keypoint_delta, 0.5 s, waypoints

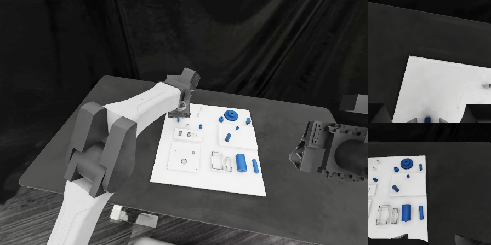R 310 331 154, 11 71 69, 99 -1 -15, 74. L 3 519 432, -3 81 58, 100 0 5, 34. Camera 548, 4 79 61, 100 -5 0

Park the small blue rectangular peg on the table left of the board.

R500500500 L499504497505500502496500501
